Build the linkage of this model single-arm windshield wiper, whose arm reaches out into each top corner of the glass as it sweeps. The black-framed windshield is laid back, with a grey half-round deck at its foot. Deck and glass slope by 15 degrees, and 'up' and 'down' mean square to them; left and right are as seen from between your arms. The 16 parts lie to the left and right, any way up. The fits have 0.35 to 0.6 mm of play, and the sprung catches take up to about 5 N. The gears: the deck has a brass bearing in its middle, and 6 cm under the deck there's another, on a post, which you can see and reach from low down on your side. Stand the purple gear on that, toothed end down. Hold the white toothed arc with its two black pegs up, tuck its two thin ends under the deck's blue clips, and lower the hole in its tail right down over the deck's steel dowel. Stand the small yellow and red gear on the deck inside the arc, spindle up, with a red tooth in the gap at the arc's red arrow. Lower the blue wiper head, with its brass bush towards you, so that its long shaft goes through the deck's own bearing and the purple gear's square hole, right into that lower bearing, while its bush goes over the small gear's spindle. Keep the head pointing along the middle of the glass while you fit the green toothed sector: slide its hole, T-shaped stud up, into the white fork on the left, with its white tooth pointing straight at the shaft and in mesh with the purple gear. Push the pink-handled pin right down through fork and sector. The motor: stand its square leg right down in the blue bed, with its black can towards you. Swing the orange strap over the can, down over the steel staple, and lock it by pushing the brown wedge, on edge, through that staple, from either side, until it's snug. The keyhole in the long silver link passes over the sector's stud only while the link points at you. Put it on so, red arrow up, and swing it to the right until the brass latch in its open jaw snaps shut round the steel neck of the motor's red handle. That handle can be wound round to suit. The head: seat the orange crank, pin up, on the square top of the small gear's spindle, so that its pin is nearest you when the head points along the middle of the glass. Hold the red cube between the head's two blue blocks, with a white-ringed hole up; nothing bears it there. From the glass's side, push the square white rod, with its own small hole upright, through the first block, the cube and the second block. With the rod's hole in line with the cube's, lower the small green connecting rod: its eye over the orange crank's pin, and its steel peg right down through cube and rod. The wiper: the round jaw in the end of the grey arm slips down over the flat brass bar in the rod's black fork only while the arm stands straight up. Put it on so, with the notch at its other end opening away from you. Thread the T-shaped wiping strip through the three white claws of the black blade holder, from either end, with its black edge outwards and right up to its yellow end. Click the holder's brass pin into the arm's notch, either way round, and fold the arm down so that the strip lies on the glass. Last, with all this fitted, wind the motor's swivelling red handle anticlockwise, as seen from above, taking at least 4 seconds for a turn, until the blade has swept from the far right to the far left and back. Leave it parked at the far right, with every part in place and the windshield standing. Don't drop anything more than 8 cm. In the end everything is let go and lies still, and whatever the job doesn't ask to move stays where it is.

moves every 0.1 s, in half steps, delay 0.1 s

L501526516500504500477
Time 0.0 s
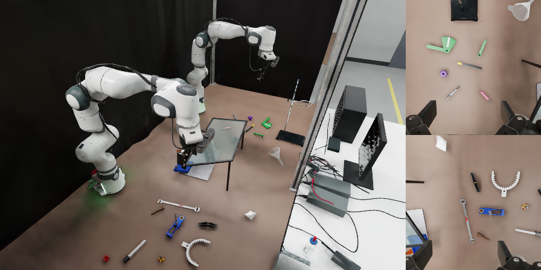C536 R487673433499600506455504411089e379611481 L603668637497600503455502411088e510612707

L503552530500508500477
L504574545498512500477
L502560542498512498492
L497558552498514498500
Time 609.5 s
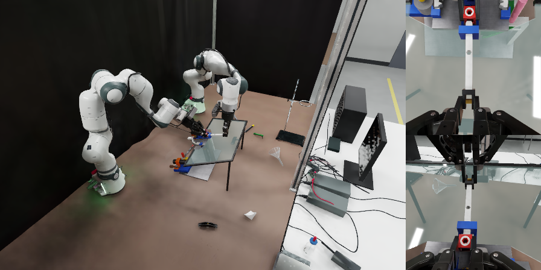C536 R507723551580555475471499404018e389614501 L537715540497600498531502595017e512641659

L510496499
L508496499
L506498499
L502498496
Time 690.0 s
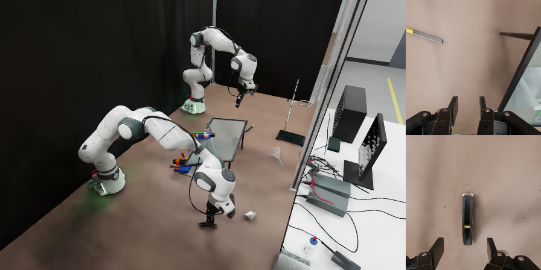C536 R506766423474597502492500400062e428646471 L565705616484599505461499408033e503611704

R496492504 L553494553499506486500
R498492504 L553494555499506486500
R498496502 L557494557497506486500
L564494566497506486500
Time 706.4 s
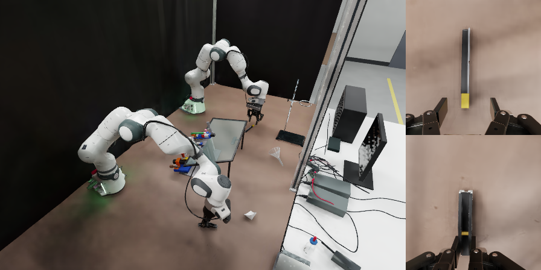C536 R502775423474597502491500400017e429647470 L607773659483597480424500566062e533628690

L511528495
L511526495
L512524495
L512524495
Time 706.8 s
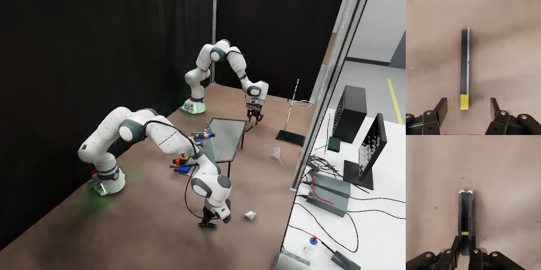C536 R502775423474597502491500400017e429647470 L607774659483597480425500566062e533628689

L511522495
L511516495
L510510497
L508502499
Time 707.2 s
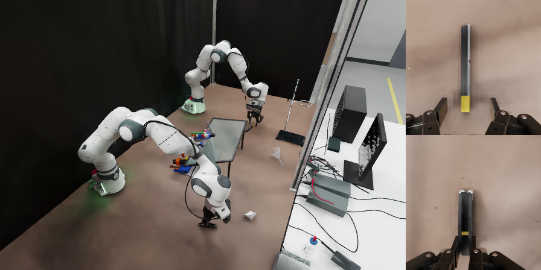C536 R502775423474597502491500400017e429647470 L607777658483597481425500566062e535630688

L506496501
L500494500
L496494500
L494496499
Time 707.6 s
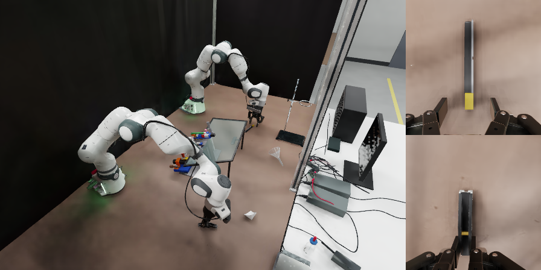C536 R502775423474597502491500400017e429647470 L609777658484597481425500566062e536631688

L494496499
L494496499
L494496499
L494496501
L494496501
L496496502
L496496502
L496496502
L498496502
L498496502
L498496502
L498496502
L498496502500498500460
L498496502502498500460
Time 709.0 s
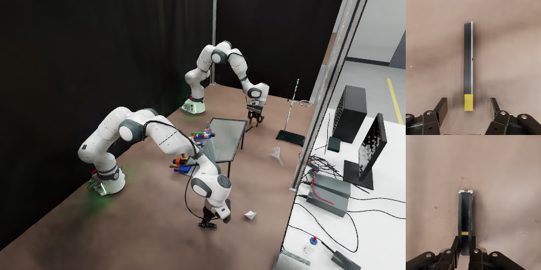C536 R502775423474597502492500400017e429647470 L609777658483597481425500566062e536631688

L498498502502498500460
L498498502502498500460
L498500502502498500470
L500500500502498500478
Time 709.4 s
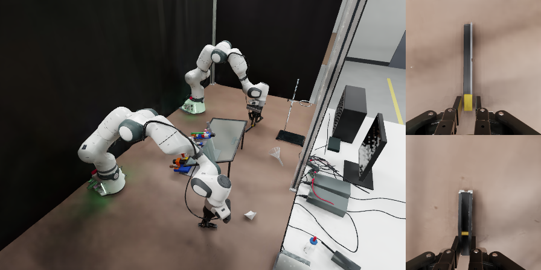C536 R502775423474597502492500400017e429647470 L608776658483597481425500566016e535630688

L500500500502500500489
L500500500502500500489
L500500500502500500489
hold
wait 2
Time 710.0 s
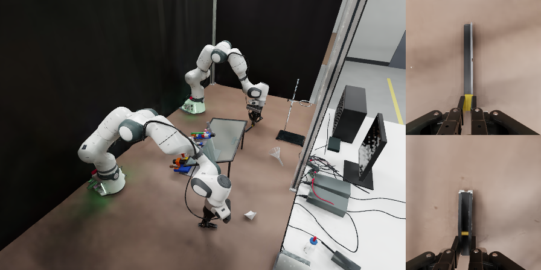C536 R502775423474597502491500400017e429647470 L608776658483597481425500566011e535630688

hold
hold
hold
hold
